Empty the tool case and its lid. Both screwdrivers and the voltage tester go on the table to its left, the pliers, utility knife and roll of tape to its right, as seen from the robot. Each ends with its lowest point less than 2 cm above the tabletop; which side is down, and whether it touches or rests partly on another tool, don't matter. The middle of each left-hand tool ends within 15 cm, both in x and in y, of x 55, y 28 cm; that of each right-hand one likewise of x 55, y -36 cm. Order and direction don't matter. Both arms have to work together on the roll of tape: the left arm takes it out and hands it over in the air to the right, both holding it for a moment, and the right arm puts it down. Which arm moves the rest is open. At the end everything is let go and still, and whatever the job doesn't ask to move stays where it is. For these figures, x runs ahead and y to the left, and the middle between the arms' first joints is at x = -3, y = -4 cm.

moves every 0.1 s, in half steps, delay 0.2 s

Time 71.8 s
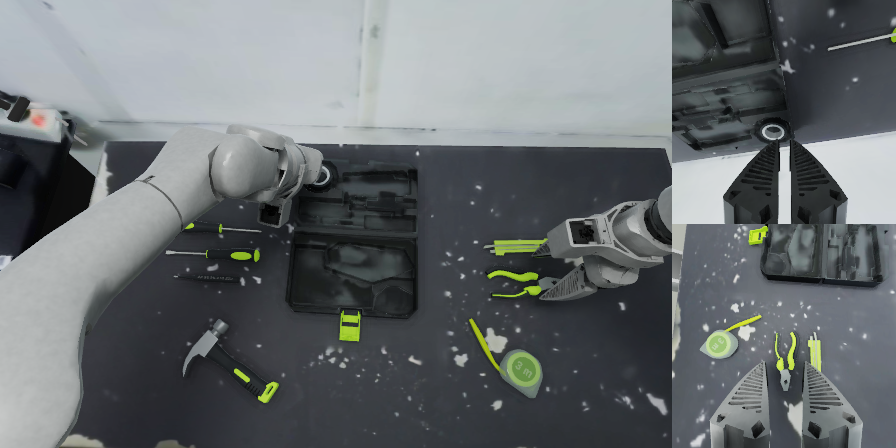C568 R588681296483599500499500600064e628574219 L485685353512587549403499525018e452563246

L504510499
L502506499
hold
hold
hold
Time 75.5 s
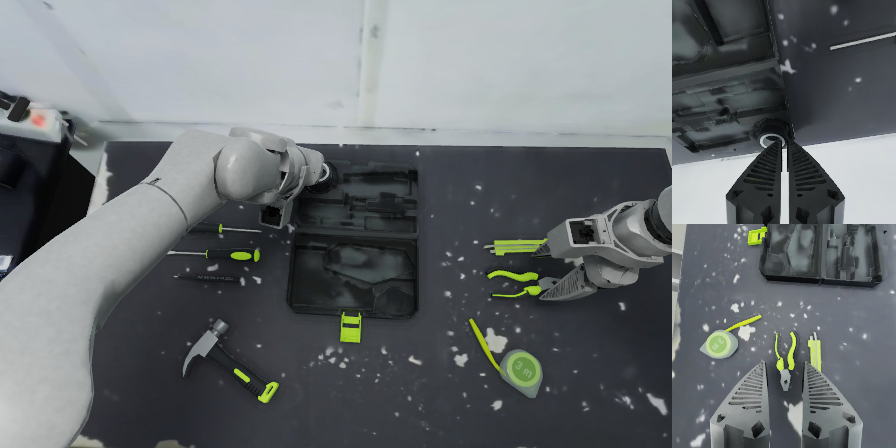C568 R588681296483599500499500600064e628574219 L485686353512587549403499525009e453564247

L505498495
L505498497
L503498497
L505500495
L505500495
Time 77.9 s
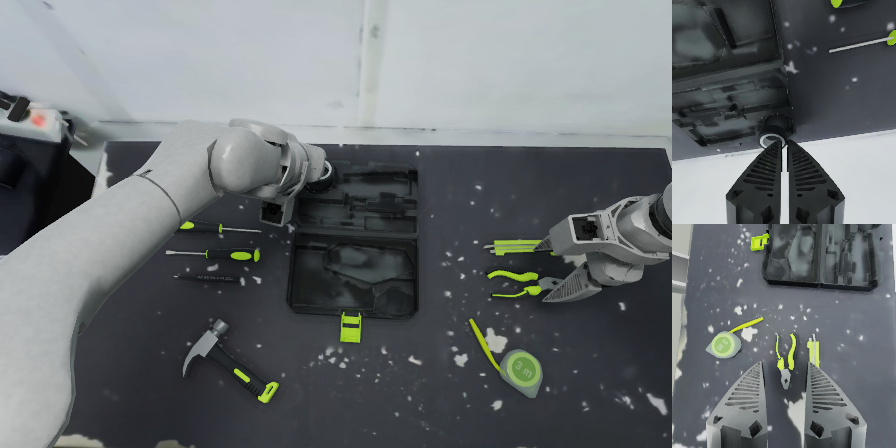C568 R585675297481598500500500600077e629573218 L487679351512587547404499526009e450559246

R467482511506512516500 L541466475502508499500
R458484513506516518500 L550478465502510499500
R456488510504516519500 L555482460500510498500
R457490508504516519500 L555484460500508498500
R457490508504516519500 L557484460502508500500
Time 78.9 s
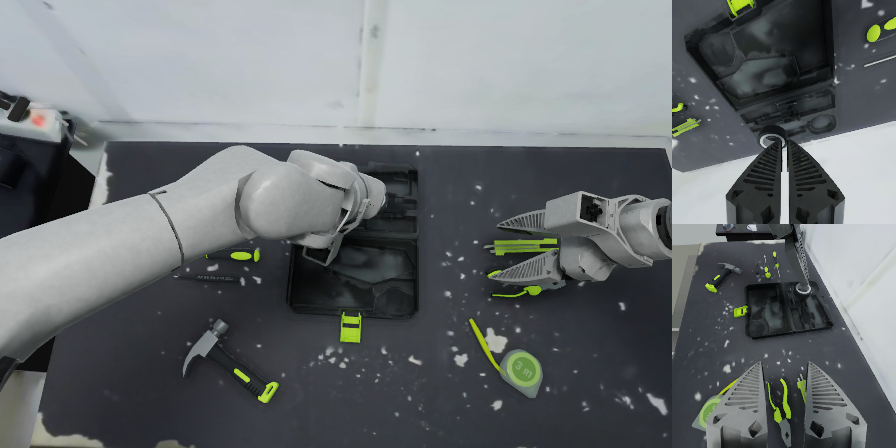C568 R563666303452586517526495596077e634576211 L513668330521587545409500542009e444548243

R450488511505516522500 L560490455500510500500
R457492508504514519500 L552488465502508500500
R457490508504514517500 L541490473502506499500
R459488507504512517500 L531492481500504498500
R464490506503510515500 L524494487
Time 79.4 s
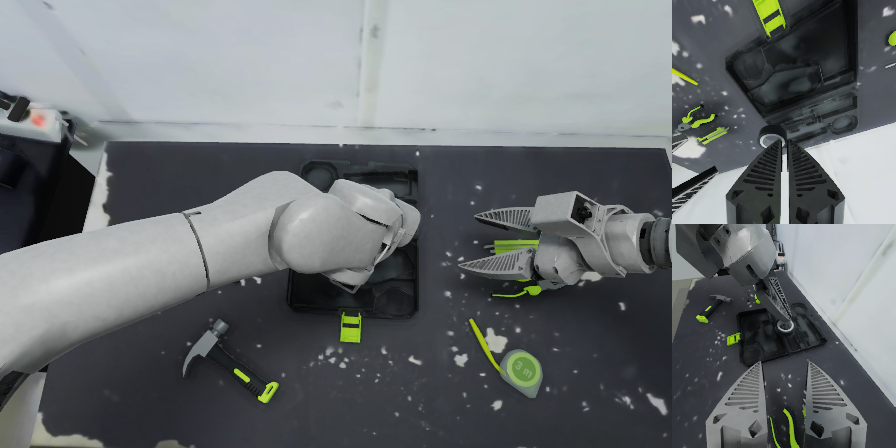C568 R551662306441576529540496592077e635579207 L524667319523587544413499548009e445547243

R470492505503508513500 L519496490500504500500
R483496502502504509500 L514496495
R487496503501504506500 L509498498
R485494505501506506500 L504500499e496506501
R483494504501504506500 L504500499
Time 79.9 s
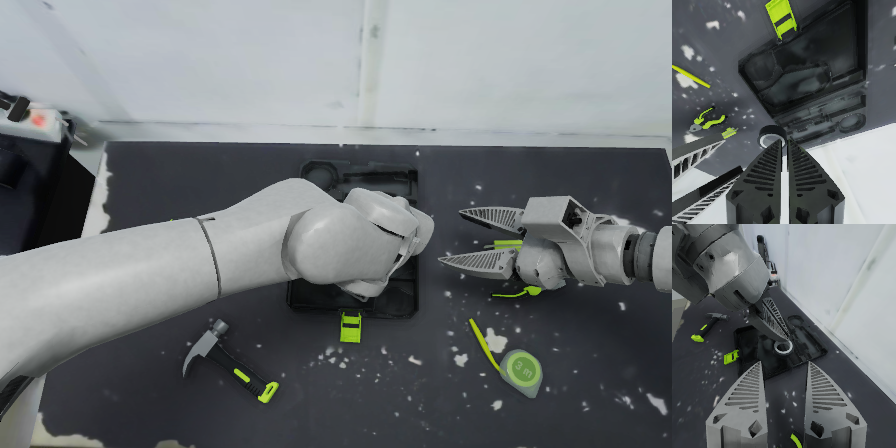C568 R545661307437569534546498589077e636581205 L528666317524587543413499550009e446547243

R485494503501504506500 L498504501
R487494503502504507500 L497502503
R487494503502504507500 L497502503
R487496503501504504500 L497502503
R489496502501502504500 L497502503
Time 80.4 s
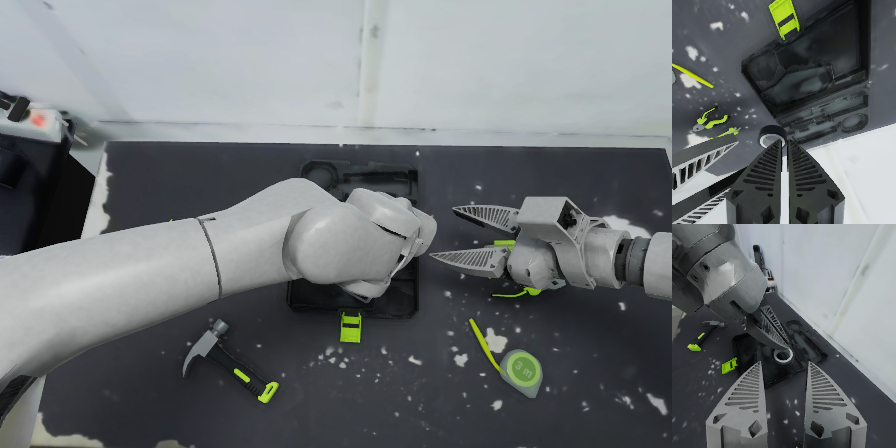C568 R542660308435566537549499587077e636582204 L529665316525587542414500550009e446547243

R494496501 L497502503
R496498501 L499502504
hold
hold
hold
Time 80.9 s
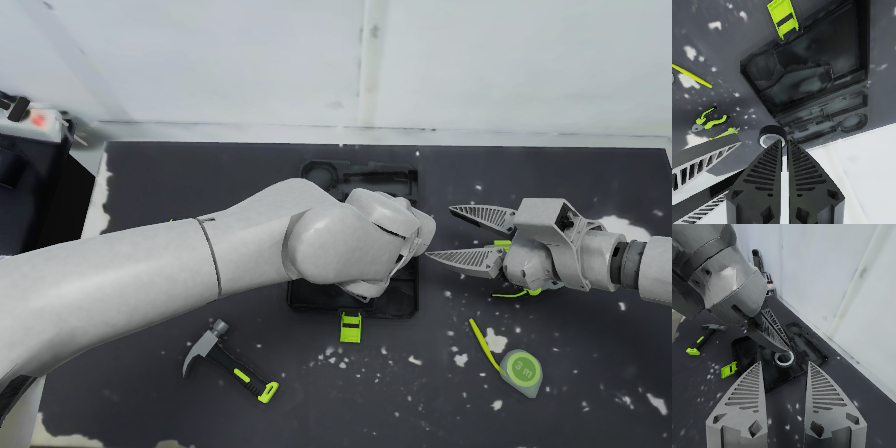C568 R541660308434565538550500587077e636583204 L528666317525587543414500550009e446547243

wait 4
R486514507500502500495
R476526513500502500495
R478524507498498500495
R480522506
R480520506
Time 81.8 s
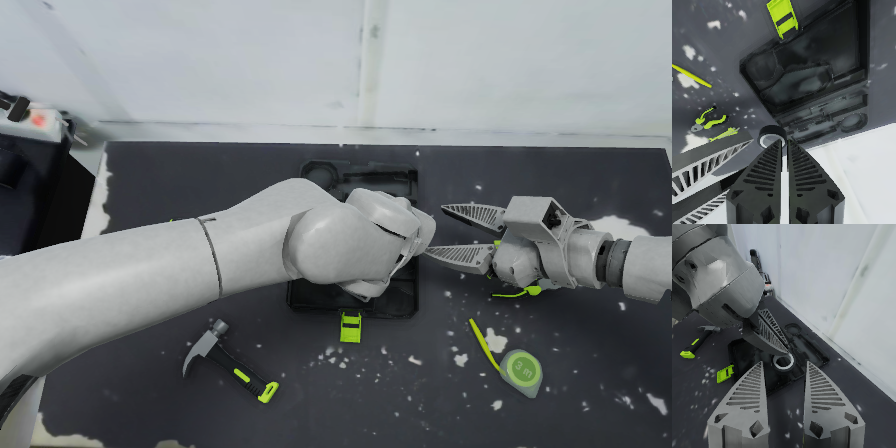C568 R537663311434564539550500586071e635584207 L528666317525587543414500550009e446547243

R484518506
R488514505
R491510502
R491508502
R493506502
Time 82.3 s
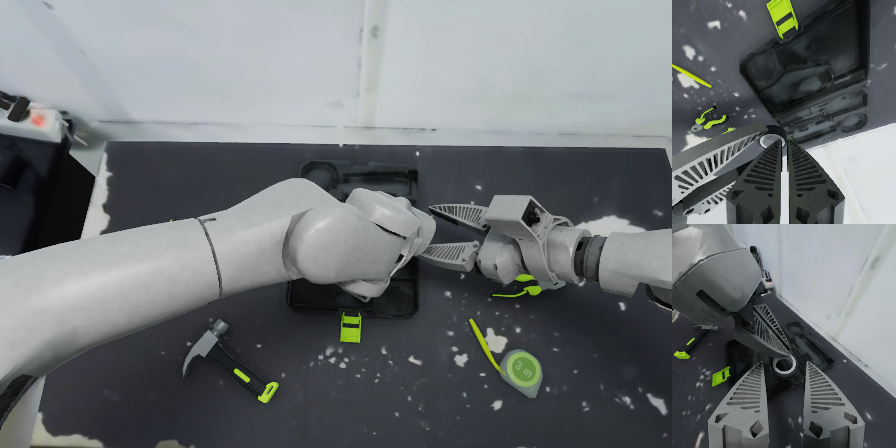C568 R534666312434565538550500587071e633585211 L528666317525587543414500550009e446547243

R493506504
R491508504
R491508502
R496504501500500500495
R500500500500500500495
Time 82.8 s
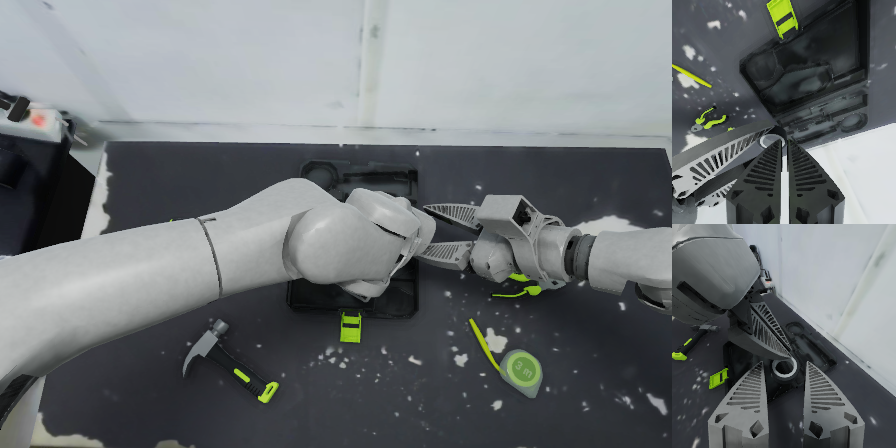C568 R532668313434565538550500587071e632586212 L528666317525587543414500550009e446547243

R500500500500500500492
R500500500500500500492
R500500500500500500492
R500500500500500500492
R500500500500500500492
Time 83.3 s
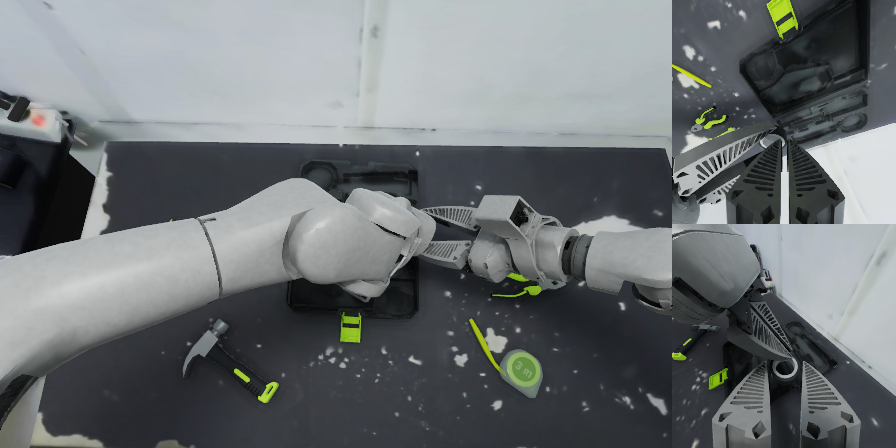C568 R532668313434565538550500587055e631586212 L528666317525587543414500550009e446547243

R500500500500500500492
R500500500500500500495
R500500500500500500495
R500500500500500500506
hold
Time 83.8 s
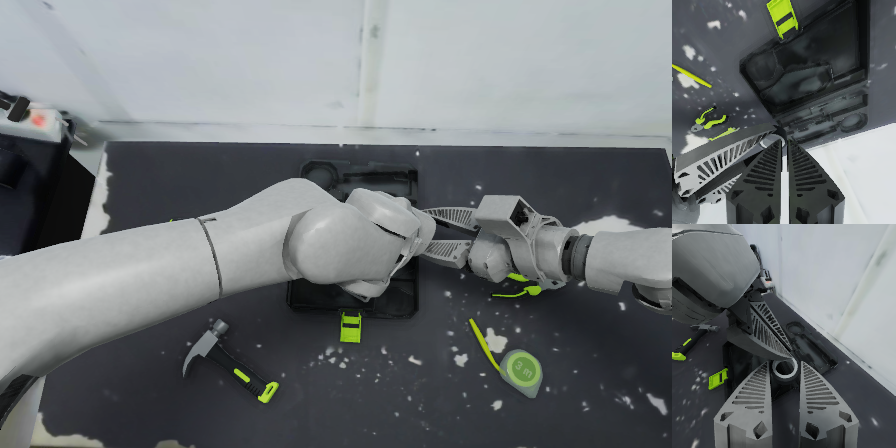C568 R532668313434565538550500587052e631586212 L528666317525587543414500550009e446547243

hold
hold
L500500500500500500516
L500500500500500500516
L500500500500500500509
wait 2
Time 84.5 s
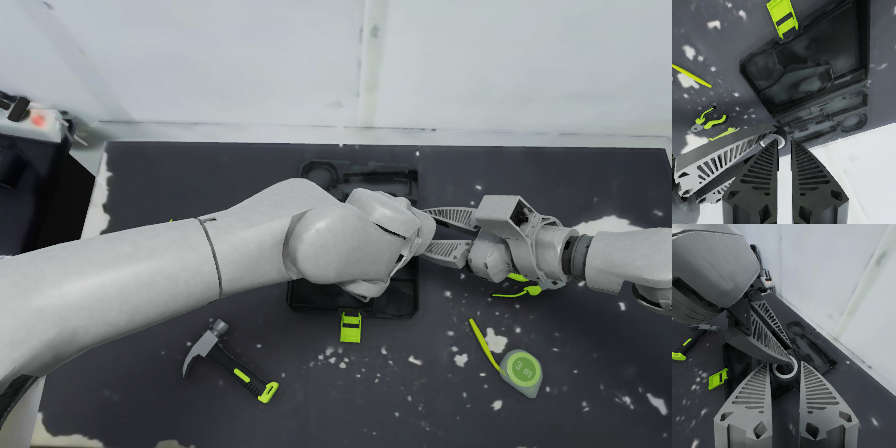C568 R532668313434565538550500587052e631586212 L528666317525587543414500550023e445547242

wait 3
L492480490
L486460480
L464454479500498498540
L441462482500498500540
L438472485500498500535
R518500492 L435480489500500500518
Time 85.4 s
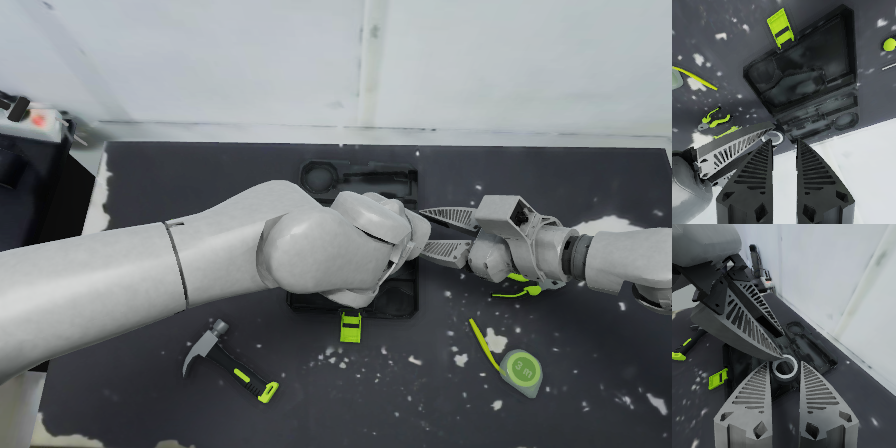C568 R532668313434565538550500587052e632586212 L522658313525587543414500550060e438543239

R537502484 L428486491500500500508
R541504485 L436488493e442504474
R552510496500508498500 L452490495e456508479
R567514504500514498500 L461496493
R570518507500516498500 L467496492
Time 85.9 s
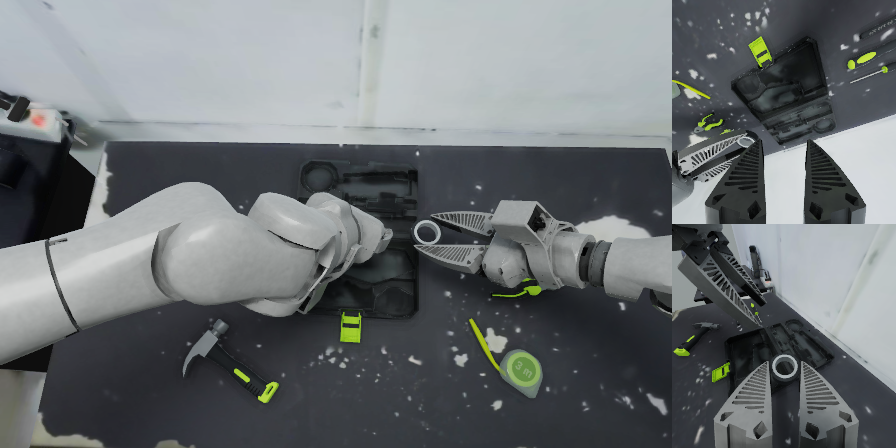C568 R539668311434564539552501585052e634586207 L507655311525586544413500550077e425541234

R566522518500518500500 L482496496
R563528529500522500500 L493500496
R564530534498524500500 L499502496
R543524518498516500500 L499502496
R542522520498516500500 L499500498
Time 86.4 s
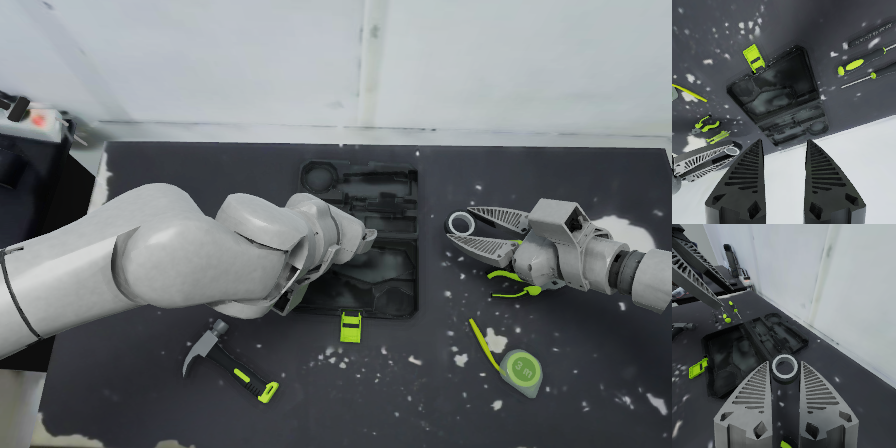C568 R555672318443564551566500575052e637587202 L504654311525586544413500550077e421542232

R553526529498520500500
R561530535500522500500
R538522521500514500500 L499502498
R539524520498516500500 L499502498
R550528531498522500500
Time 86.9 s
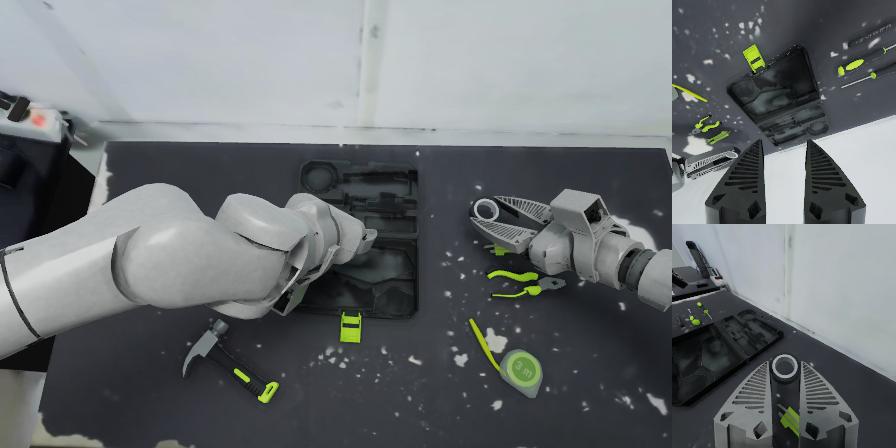C568 R567677326451564559577500564052e636589202 L504654311525586544413500550077e421542232

R557530536500524498500
R534520522500514500500
R527530517500510500500
R534546522500514500500
R523538514498510500500
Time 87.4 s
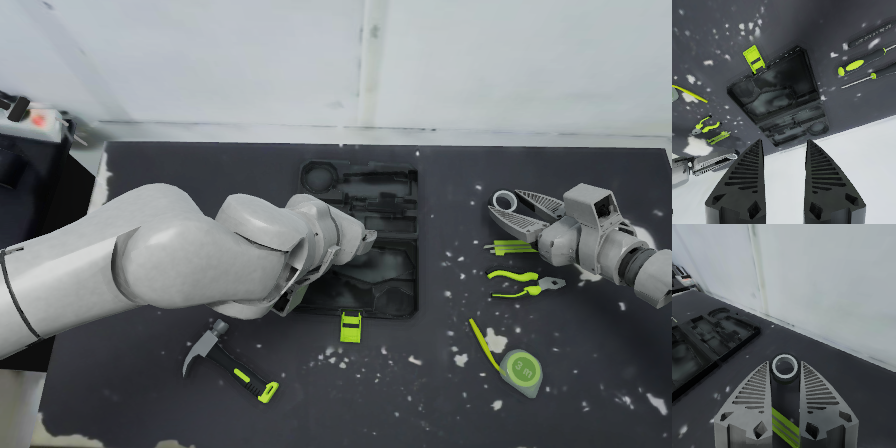C568 R578683333461564566586500551052e635591203 L504654311525587543413500550077e421542232

R508538502e491526504
R505542503e489530504
R505556487
R500536492
R497514497
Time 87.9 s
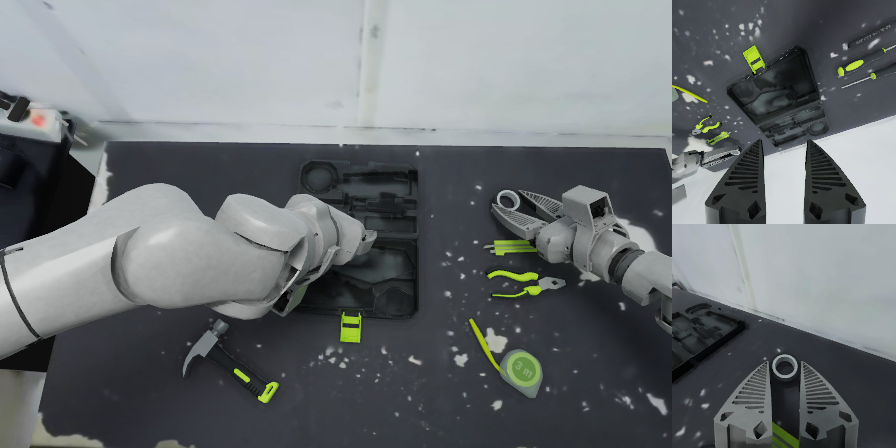C568 R582693335465565568589501546052e633596205 L504654311525587543413500550077e421542232

R499506498
R499502498500498498527
R499502498500498498527
R499502498500498498516
hold
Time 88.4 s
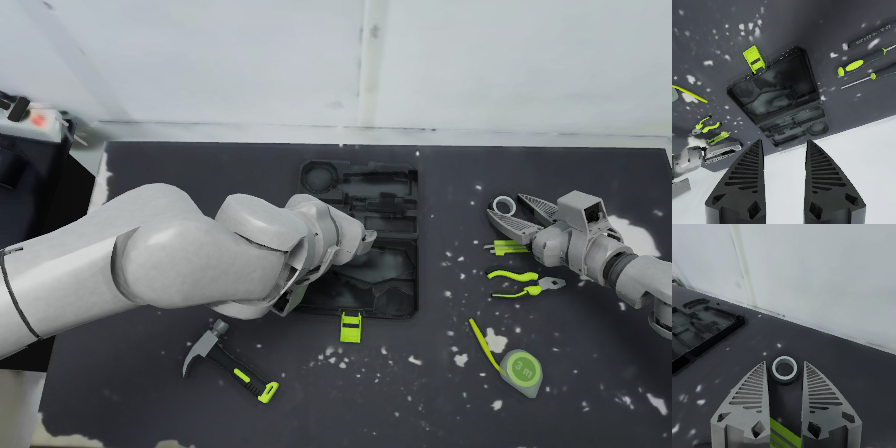C568 R581694335465565568589501546075e632597205 L504654311525587543413500550077e421542232

hold
hold
hold
R506484491
R510466482
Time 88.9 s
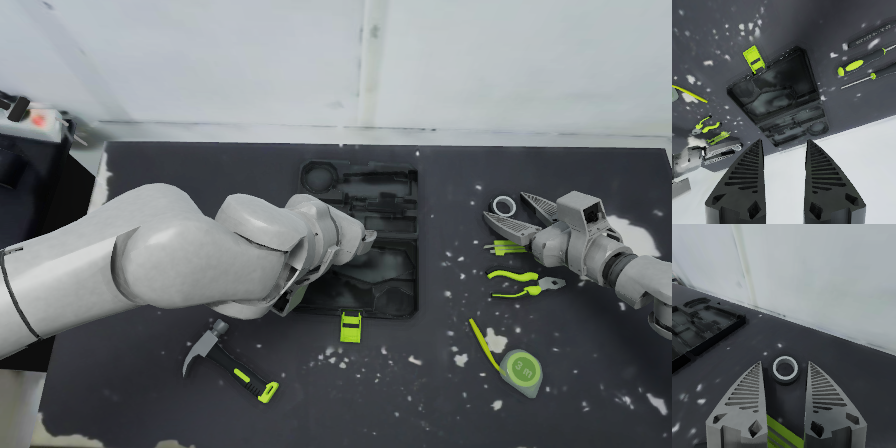C568 R581694335464565568588500547077e633596204 L504654311525587543413500550077e421542232

R518448478
R520442476
R518450484
R514454491
R512456495
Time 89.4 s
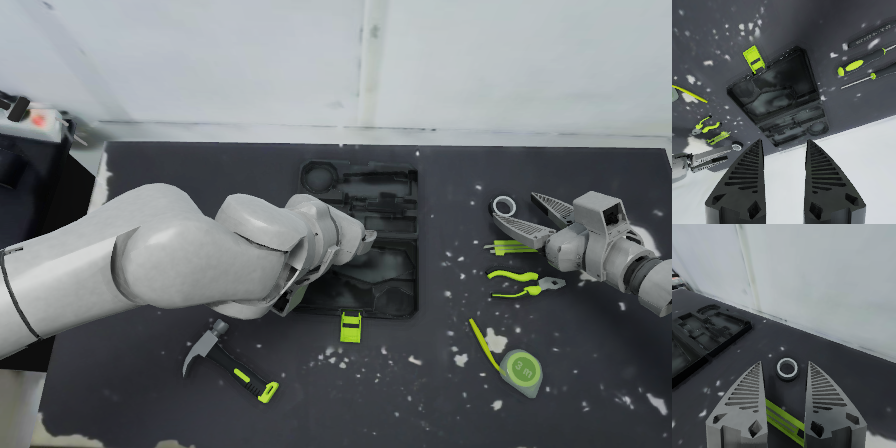C568 R583683330464565567588500547077e637592199 L504654311525587543413500550077e421542232

R509460498
R506468499
R506472499
R506476501
R504482501
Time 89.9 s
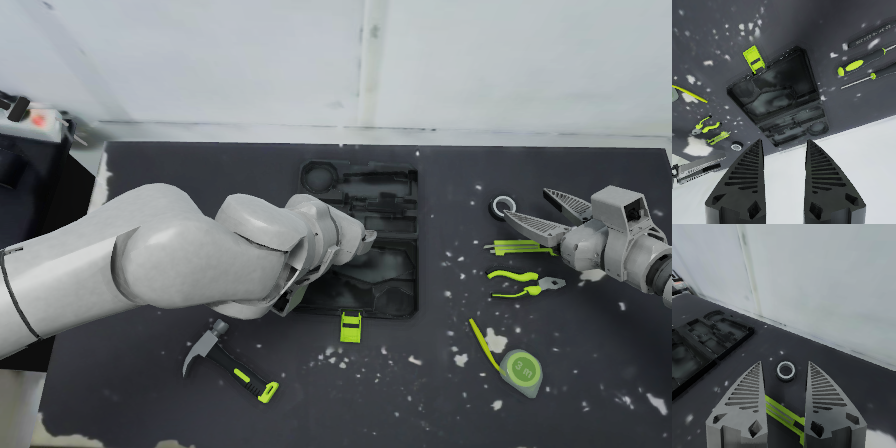C568 R584675329464565567588499547077e639589196 L504654311525587543413500550077e421542232

R502484500
R502484499
R502484499
R502486500
R500488500
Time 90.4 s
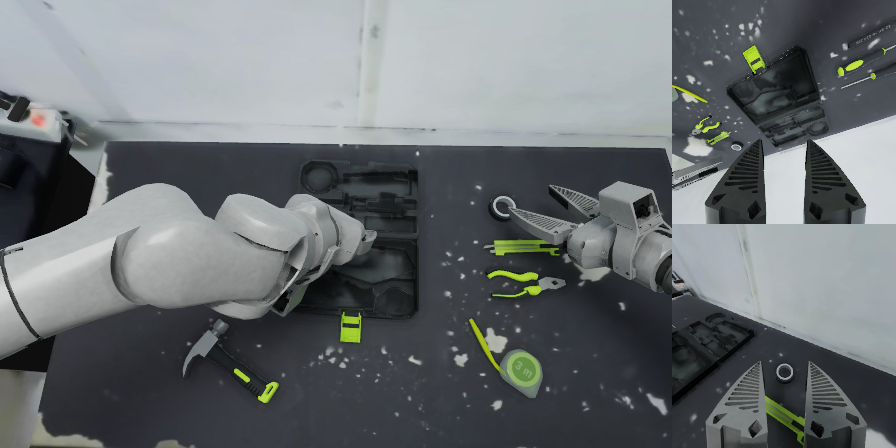C568 R585672328465565568588499547077e639588195 L504654311525587543413500550077e421542232

R500492500
R500494500
R500496500
hold
hold
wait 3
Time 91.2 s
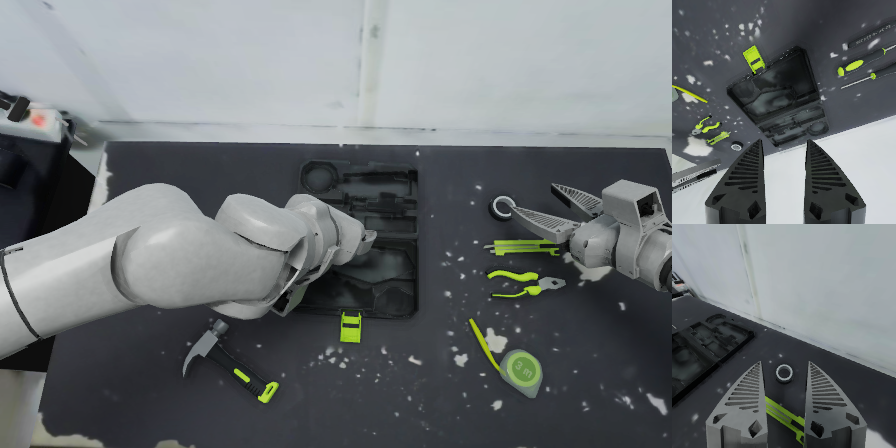C568 R585671328465565568588499547077e639587194 L504654311525587543413500550077e421542232

hold
hold
hold
hold
hold
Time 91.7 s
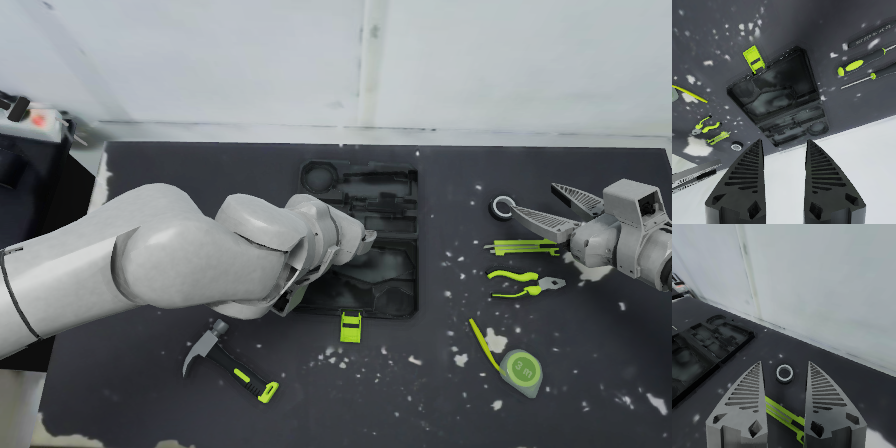C568 R585671328465565568588500547077e639587194 L504654311525587543413500550077e421542232

hold
hold
hold
hold
hold
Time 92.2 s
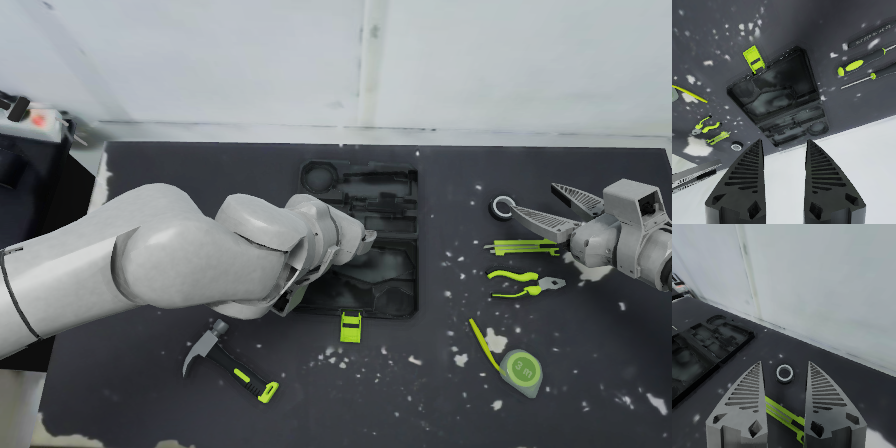C568 R585671328465565568588500547077e639587194 L504654311525587543413500550077e421542232

hold
hold
hold
hold
hold
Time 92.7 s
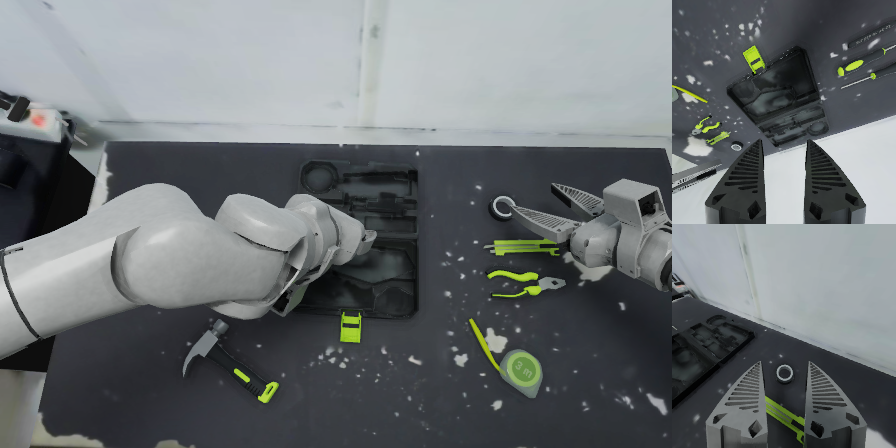C568 R585671328465565568588500547077e639587194 L504654311525587543413500550077e421542232

done
